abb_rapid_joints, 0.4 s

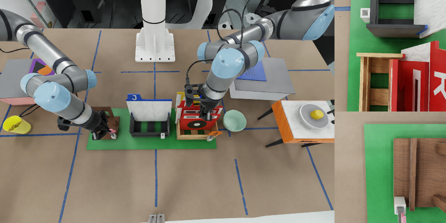R joints 52 -52 78 -74 130 147, 625 -214 126, 1 21 -98, -100 3 -1, 4. L joints -49 -131 -91 -87 -119 37, 587 203 177, 8 -1 -100, -100 4 -8, 6. Camera 853 14 801, -42 6 -91, 5 100 4
T_ROB_R: MoveAbsJ [52.1,-51.6,78.4,-74.1,130.5,147.0], vmax, fine, tool0;
T_ROB_R: g_MoveTo 3.5;
T_ROB_L: MoveAbsJ [-48.8,-131.5,-91.5,-86.9,-118.6,37.4], vmax, fine, tool0;
T_ROB_L: g_MoveTo 5.9;

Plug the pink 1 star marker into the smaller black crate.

T_ROB_R: g_MoveTo 0.2;
T_ROB_L: MoveAbsJ [-48.7,-131.4,-91.1,-87.4,-118.6,37.3], vmax, fine, tool0;
T_ROB_L: g_MoveTo 0.0;
